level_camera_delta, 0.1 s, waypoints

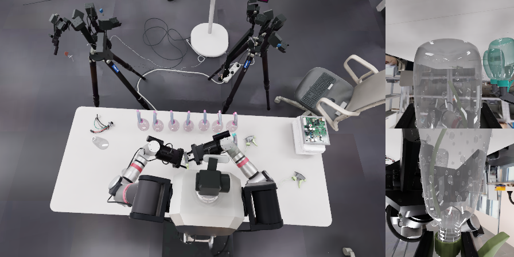R -33 1133 212, -92 29 -27, 29 2 -96, 28. L -36 1228 211, 83 52 -21, 25 0 97, 65. Camera 1386, 0 95 32, 100 0 0

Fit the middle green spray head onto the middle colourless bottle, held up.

R500503500500499500472 L501500500500501500460
